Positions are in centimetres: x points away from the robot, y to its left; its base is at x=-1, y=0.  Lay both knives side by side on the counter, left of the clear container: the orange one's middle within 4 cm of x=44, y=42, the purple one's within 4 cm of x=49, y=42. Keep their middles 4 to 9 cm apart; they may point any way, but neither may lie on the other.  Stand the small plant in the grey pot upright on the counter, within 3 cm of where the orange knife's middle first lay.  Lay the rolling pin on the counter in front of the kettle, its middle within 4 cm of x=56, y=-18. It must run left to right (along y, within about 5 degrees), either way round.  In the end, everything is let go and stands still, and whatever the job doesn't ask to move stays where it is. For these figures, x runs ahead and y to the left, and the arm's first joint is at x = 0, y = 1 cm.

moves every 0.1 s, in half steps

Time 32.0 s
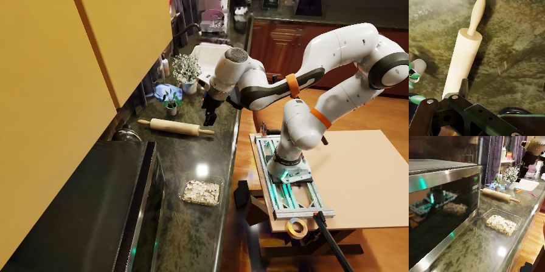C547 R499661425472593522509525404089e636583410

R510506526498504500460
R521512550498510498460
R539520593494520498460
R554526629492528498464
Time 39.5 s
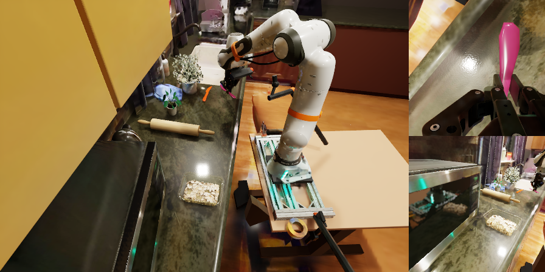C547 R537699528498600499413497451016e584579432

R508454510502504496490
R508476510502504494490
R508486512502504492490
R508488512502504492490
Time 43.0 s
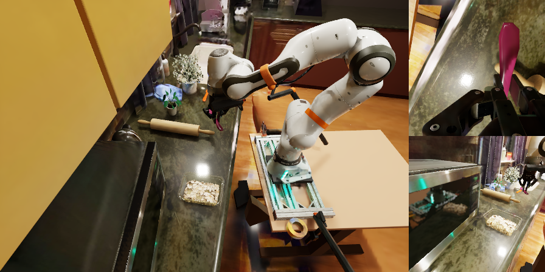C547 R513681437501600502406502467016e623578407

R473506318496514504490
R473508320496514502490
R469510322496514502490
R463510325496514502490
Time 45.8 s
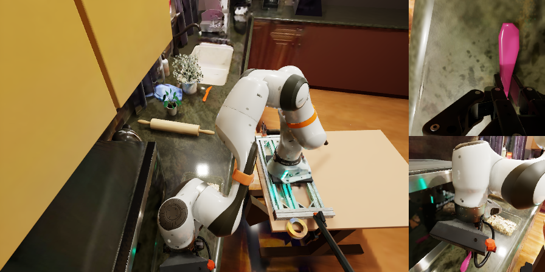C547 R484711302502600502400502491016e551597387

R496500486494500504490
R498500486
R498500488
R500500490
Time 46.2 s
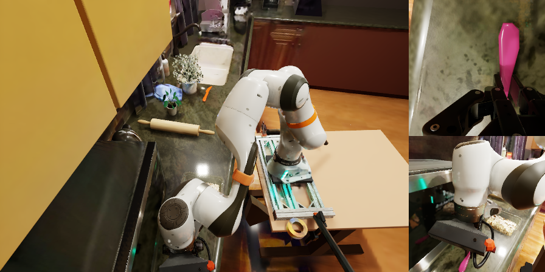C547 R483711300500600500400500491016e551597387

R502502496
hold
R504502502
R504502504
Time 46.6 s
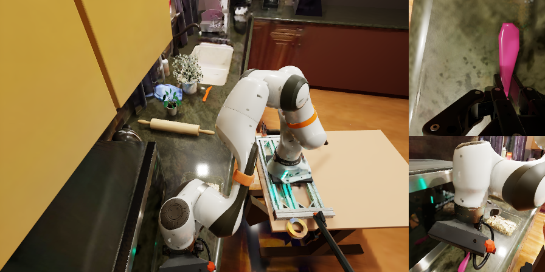C547 R483711300500600499400500491016e551597387

hold
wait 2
R500496502
R500496502
R500496502
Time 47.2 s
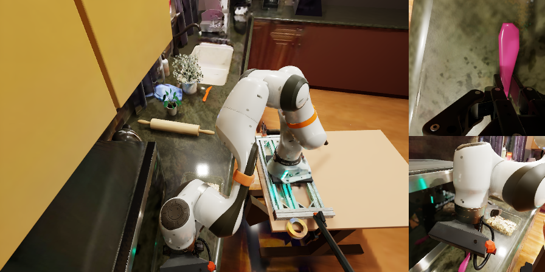C547 R483711300500600499400500491016e551597387

R500496502500500500524
R500496502500500500524
R500496502500500500524
R502496502500500500516
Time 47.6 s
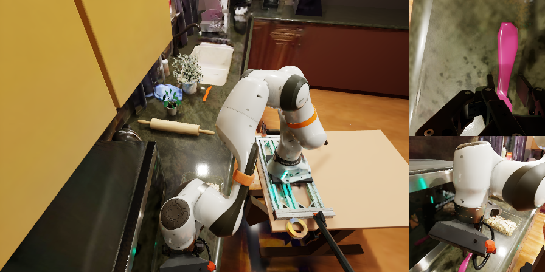C547 R483711300500600499400499491037e551597387

R502498502500500498507
hold
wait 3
R504472508
R504444514
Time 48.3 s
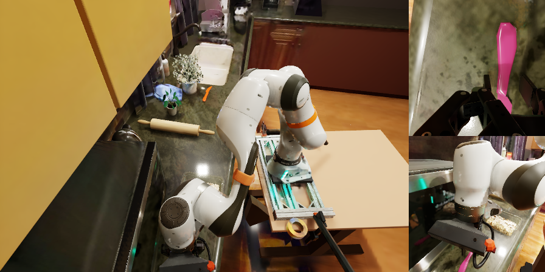C547 R483710300500600499400500492040e552596387

R507400536
R511366554
R519366594
R528380628504498500500
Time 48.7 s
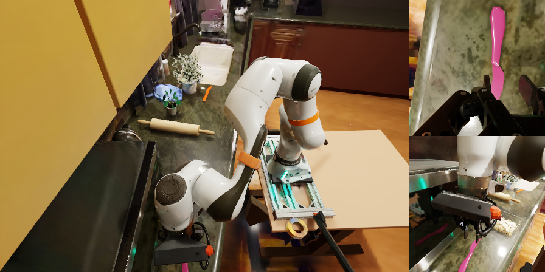C547 R483693307500600498400500494040e560589392

R538424659
R545460679506500500500
R549486687504502500500
R549498687
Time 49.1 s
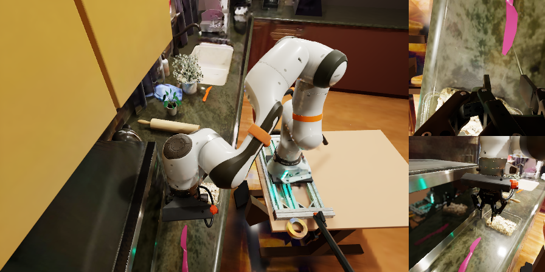C547 R487686332502600499400502496040e577580399

R543498683502502504500
R541498679500504506500
R539496675500504506500
R537494671500504508500
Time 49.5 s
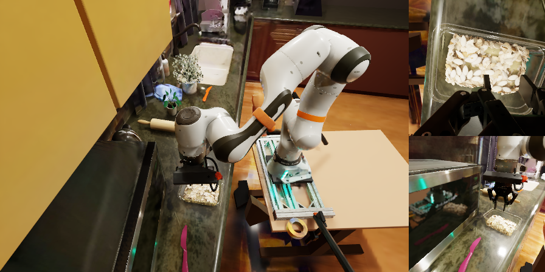C547 R493686360503600500400503501040e594576402

R532494670500502508500
R530494668500502506500
R526494668500504506500
R522494666498504506500
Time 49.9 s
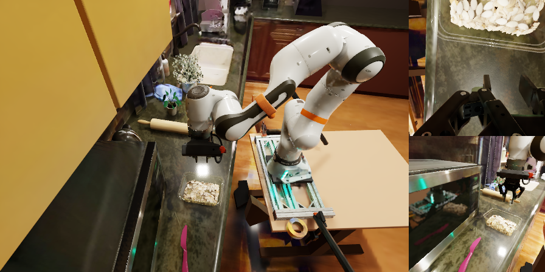C547 R498686388502600500400502506040e606576404

R518496666498504504500
R514496666500504504500
R510496668502502504500
R507496672504502504500
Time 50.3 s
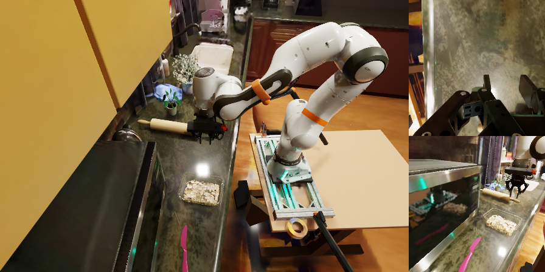C547 R501686413501600497401501513040e612576405

R505496676506502502500
R501498680506502502500
R499498682506502502500
R495500684508502500500
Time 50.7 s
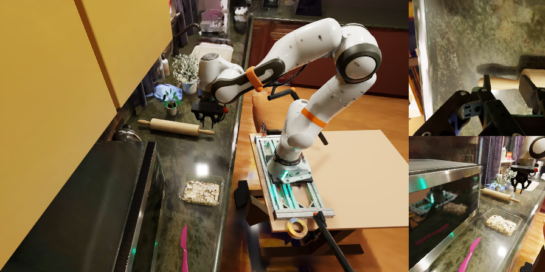C547 R504685439498600497402499518040e611576407

R489502686508502498500
R481502688508500496500
R477504692506500494500
R475506696506500494500
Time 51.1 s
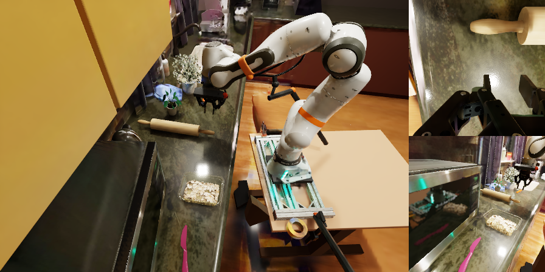C547 R505685464497600497403498523040e605575411

R473508700506500494500
R473508702508500492500
R473510704508500492500
R473510704506500492500
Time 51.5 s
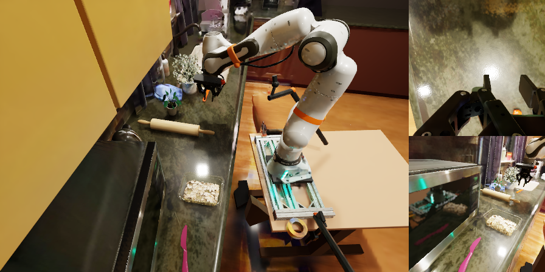C547 R505684491496600498404497527040e593576420

R475510696504498492500
R475512686502498492500
R474512652500496492500
R476512622498496492500
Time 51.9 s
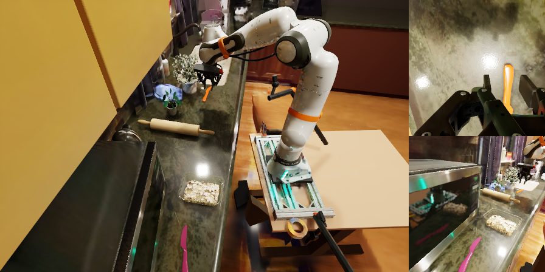C547 R505685516496600501405496530040e581579429

R475510576498494492500
R479506542498494492500
R480504520498492492500
R484502510498492494500
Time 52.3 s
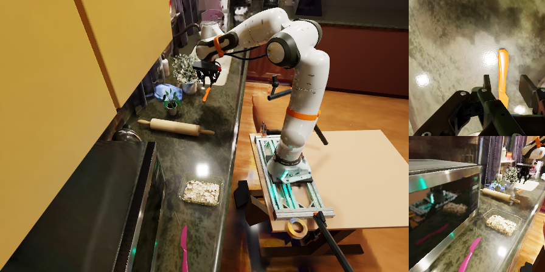C547 R503685523497600501405497530040e576581433

R486502508498492494500
R488504506498494494500
R488506506498494494500
R490506506
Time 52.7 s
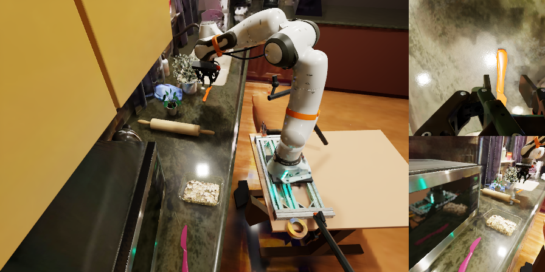C547 R502685523499600500404499528040e575582434

R494504504
hold
hold
R504496500
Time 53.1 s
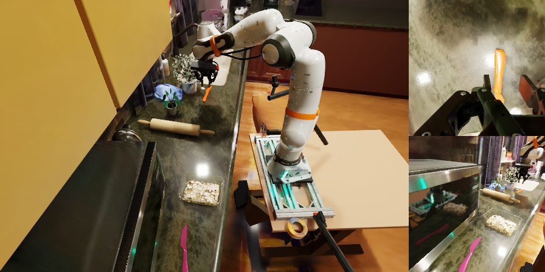C547 R501686524500600499404500527040e573583435

R506496500
R506498498
R506498498
R506498498
R506498498
R504498498
R504498496
R504498496
R502526510
R502554522
R499592542500498500500
R491624562
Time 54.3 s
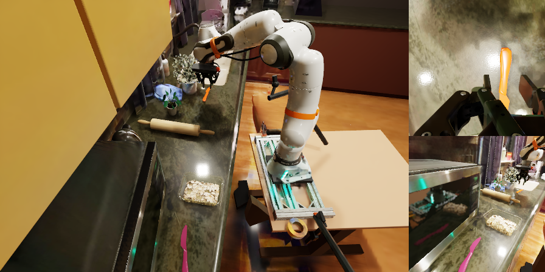C547 R504691526502600499403502526040e571584437

R485628560
R479618552502500504500
R475594540502500506500
R470574530502500508500
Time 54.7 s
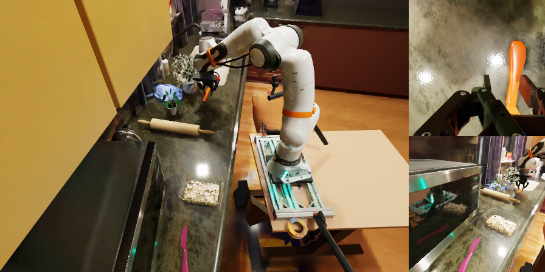C547 R505708531503600499403503525040e565589443

R472546524502500508500
R474526520502502508500
R478516518502502506500
R478516516502502506500
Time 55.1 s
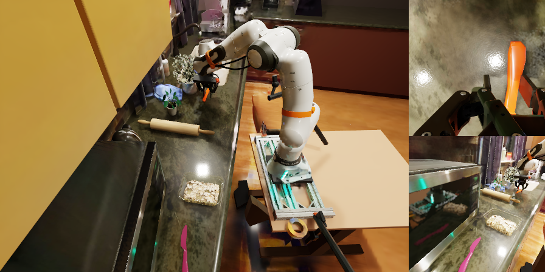C547 R504710531503600499403503524040e563591444

R478516516502502506500
R478516516502502506500
R482514516
R488510512
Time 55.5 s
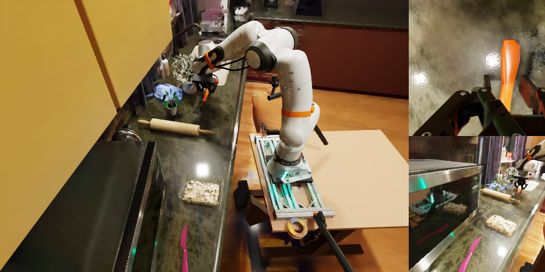C547 R502712533501600499403501525040e562592445

R494504508
hold
hold
hold
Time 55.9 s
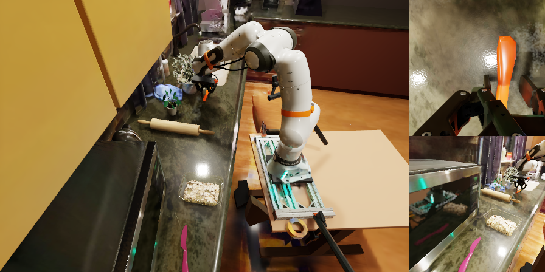C547 R501712534500600500403500525040e562593446

hold
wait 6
R502500498500500500460
R502498498500500500460
R504496496500500500463
